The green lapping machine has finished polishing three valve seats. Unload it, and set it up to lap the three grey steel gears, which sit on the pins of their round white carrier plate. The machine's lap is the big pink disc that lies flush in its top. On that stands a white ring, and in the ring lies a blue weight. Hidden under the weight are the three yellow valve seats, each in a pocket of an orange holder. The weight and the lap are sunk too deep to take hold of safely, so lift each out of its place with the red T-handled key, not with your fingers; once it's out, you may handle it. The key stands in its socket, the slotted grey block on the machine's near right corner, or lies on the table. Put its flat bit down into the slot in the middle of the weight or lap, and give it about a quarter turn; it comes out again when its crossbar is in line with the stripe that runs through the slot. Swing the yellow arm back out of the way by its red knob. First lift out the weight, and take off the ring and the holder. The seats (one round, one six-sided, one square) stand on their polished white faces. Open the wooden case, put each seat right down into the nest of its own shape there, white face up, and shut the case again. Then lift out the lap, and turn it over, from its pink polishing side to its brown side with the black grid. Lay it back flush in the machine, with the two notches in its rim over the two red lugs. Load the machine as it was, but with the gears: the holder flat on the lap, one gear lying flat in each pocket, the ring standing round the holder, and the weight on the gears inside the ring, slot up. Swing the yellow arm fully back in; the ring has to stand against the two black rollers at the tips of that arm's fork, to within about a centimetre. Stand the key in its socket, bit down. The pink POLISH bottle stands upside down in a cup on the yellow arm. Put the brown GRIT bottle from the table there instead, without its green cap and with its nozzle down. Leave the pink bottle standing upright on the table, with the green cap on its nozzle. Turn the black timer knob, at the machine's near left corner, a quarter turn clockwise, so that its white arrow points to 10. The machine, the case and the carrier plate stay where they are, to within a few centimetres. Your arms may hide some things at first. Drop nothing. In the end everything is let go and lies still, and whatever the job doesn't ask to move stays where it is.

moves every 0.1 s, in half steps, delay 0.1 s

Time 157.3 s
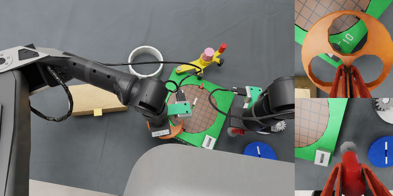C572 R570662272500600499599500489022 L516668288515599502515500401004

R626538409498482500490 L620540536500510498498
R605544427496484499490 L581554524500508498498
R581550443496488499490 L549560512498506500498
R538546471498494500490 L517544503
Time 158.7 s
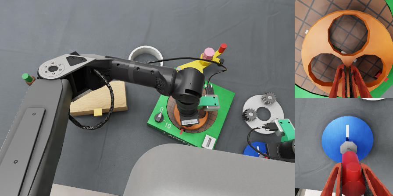C572 R591674258501600498600499505022 L532681294515599500508499400004

hold
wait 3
R500508500 L500506500
R500514500 L498514502
R500514498 L500516500
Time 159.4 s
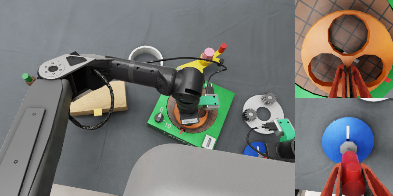C572 R591675259501600498600499505022 L532682295516599501508500400004

R500508498 L500514498
R498504500 L500506500500500498520
L500502500500502498520
L498502498498500500513
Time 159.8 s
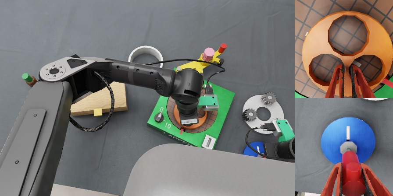C572 R591676259501600498600499505022 L532683295516599501508500400021

hold
hold
hold
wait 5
L498482502
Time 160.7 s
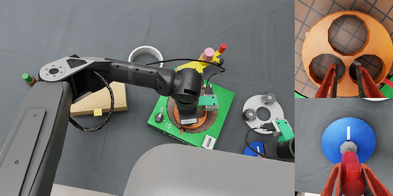C572 R591677259501600498600499505022 L532683295516599500508499400022

L497464505
L477440510500484502500
L459420519501468504500
L417420525499452508506
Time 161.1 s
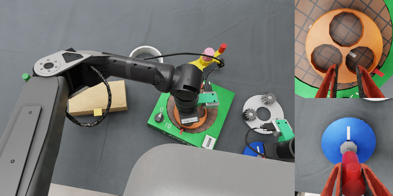C572 R591677259501600498600499505022 L528674295515599499520496402022

L385426528498436511506
L365436532498432511500
L362442536498432511500
L367450531498432511500
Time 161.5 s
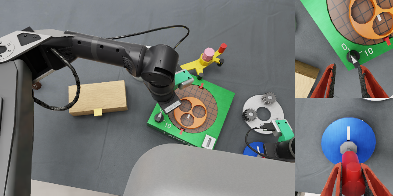C572 R591677259501600498600499505022 L505662299508600500563495423027

L377456527498432511500
L417470514497448509500
L455482508499460506500
L486492500498480502500
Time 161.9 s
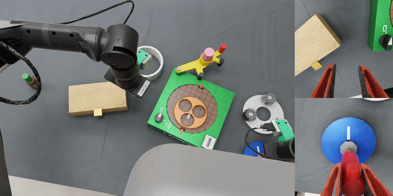C572 R591677259501600498600499505022 L487656303501600499590499456027

L498496498
hold
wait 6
R502502500
R500504498
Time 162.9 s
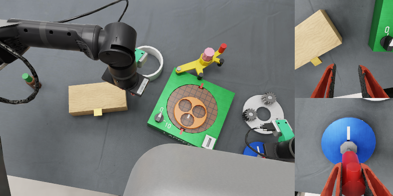C572 R591677259501600498600499505022 L487656303501600499590499456027

R500506498
R502508498
R500510500
R500510500
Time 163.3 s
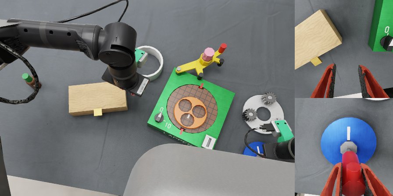C572 R591678259501600498600499505022 L487656303501600499590499456027

R500506500
hold
hold
hold
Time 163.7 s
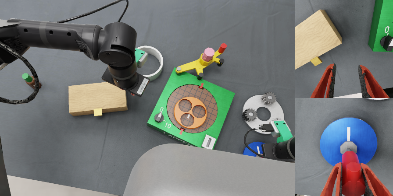C572 R591679259501600498600499505022 L487656303501600499590499456027

hold
R500504500
R500504500
R500504498
R500504500
R500504500
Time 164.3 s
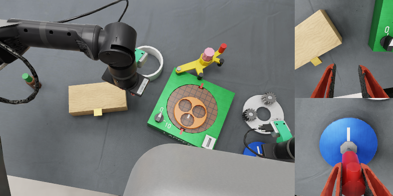C572 R591679259501600498600499505022 L487656303501600499590499456027

R500504498500488500490
R500504498500474500490
R497504496500448500490
R497504494498424498490
R497504492498412498490
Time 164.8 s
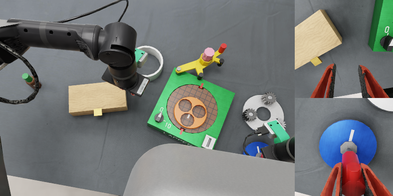C572 R591679260502600500587498549022 L487655303501600499590499456027

R498504490498408498490
R500504488496408499490
R500506488496408499490
R502504487496412499490
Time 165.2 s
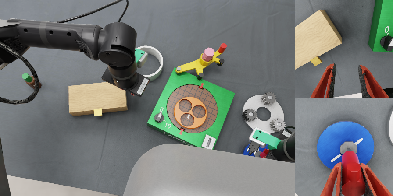C572 R592679261503600502534497594022 L487655303501600499590499456027

R504504487496416499490
R502506487496442499490
R502506487496466501490
R502504487496484501523
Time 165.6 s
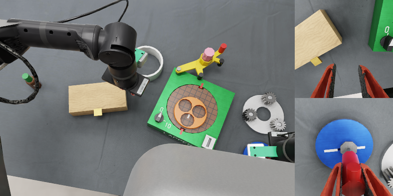C572 R591679261503600503496497600022 L487655303501600499590499456027

R502504486496498501523
R502504489498500500515
R503500493
R503500493
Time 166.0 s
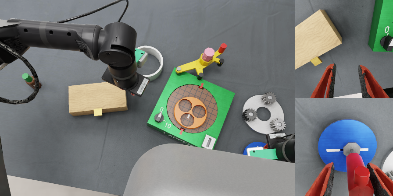C572 R591680260503600502495498600043 L487655303501600499590499456027

R503500495
R501500496
hold
hold
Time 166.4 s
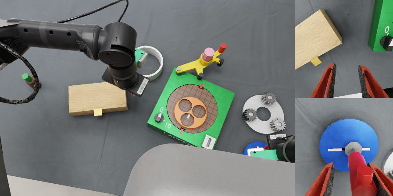C572 R592680259503600502495499600043 L487655303501600499590499456027

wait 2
R501486504
R499472508
R502446514
R503428518
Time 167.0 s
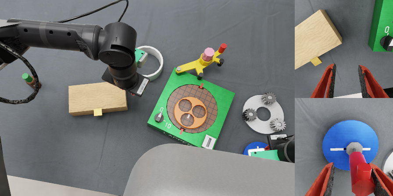C572 R591676258502600500494500600043 L487655303501600499590499456027

R500440545504504499515
R494458570504506499515
R485486600504508499508
R476504620502506502500
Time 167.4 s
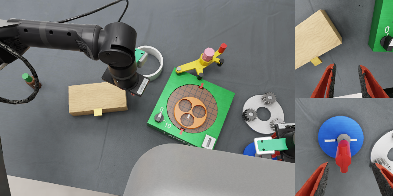C572 R592668268503600500499500600057 L487655303501600499590499456027

R473528623501506504500
R474544618500506502500
R481554589500504502500
R482558562500504502500
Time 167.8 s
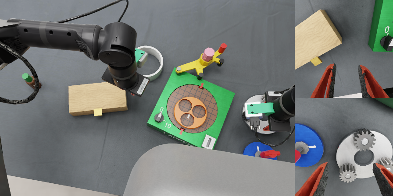C572 R589675291501600501504499600057 L487655303501600499590499456027

R488544526
R489528508
R492514501
R494508503
